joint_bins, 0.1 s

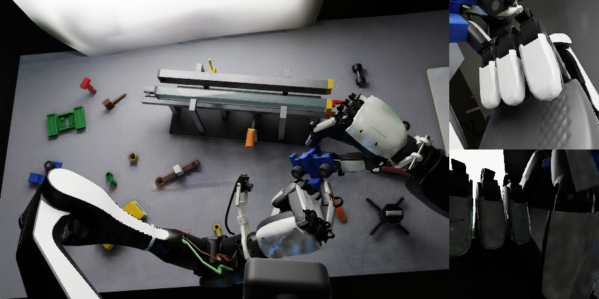R joints -60 -53 58 -8 78 -29, 345 -52 176, -47 87 -14, -71 -47 -52, 12, tips 49 90 66, 50 54 71, 23 76 8, 36 74 -7, 49 74 -22. L joints 57 -87 47 22 -76 146, 281 -57 165, 56 -64 -52, -11 -68 72, 20, tips 27 -101 62, 26 -54 66, 13 -81 3, 28 -79 -10, 44 -78 -23. Camera 142 22 852, 28 12 -95, 7 -99 -11

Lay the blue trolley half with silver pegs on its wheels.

128 128 128 128 128 128 0 128 128 128 128 128 128 128 128 128 128 128 128 128 128 128 128 128 128 128 128 128 76 128 128 128 128 128 128 128 128 128 128 128 128 128 128 128
